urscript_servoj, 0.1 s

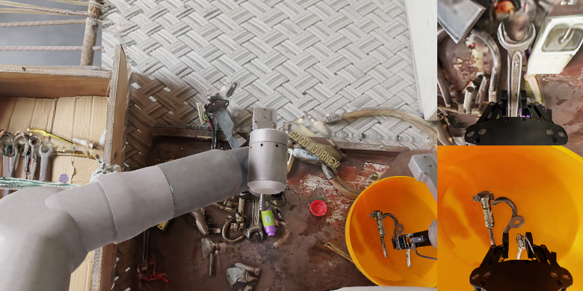R joints 41 68 -91 -102 105 36 -30, 252 -299 25, 4 11 -99, 14 -99 -10, 23. L joints -47 7 89 -66 -132 26 68, 340 -20 14, 0 -1 -100, -7 -100 1, 17. Camera 131 53 988, 31 0 -95, 1 -100 0
servoj([0.7086, 1.1848, -1.5851, -1.7867, 1.8291, 0.6234, -0.5238]) # right
rq_move(169) # right
servoj([-0.8277, 0.1184, 1.5605, -1.1584, -2.3072, 0.4548, 1.1912]) # left
rq_move(191) # left

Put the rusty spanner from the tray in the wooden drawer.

rq_move(166) # right
rq_move(255) # left
